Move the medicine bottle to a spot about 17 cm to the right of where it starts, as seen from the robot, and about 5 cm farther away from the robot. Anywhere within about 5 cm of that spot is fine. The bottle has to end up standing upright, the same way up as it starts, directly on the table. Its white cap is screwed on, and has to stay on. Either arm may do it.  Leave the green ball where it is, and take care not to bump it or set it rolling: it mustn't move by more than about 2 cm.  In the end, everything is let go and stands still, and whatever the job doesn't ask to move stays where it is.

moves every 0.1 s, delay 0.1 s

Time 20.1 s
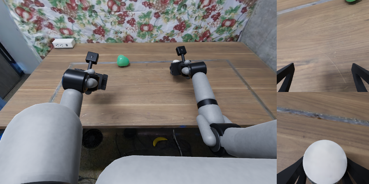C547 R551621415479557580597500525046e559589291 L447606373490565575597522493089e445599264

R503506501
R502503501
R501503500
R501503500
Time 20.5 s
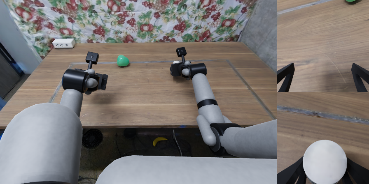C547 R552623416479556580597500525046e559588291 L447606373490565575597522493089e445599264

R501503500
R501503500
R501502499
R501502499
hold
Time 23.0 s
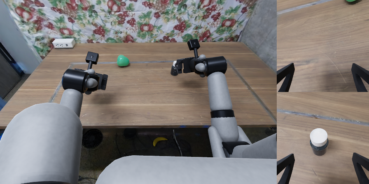C547 R558605400481556581597500524089e566596281 L447606373490565575597522493089e445599264

R498501499
R498501499
hold
hold
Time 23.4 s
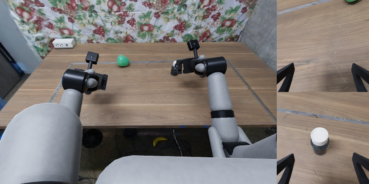C547 R558605400480556580597500524089e566596281 L447606373490565575597522493089e445599264

hold
hold
hold
hold
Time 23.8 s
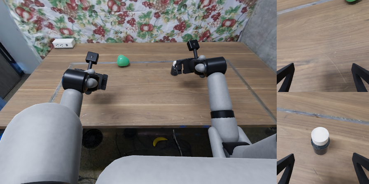C547 R558605400480556580597500524089e566596281 L447606373490565575597522493089e445599264

hold
hold
hold
hold
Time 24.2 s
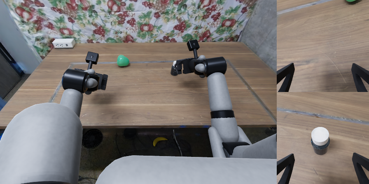C547 R558605400480556580597500524089e566596281 L447606373490565575597522493089e445599264

done
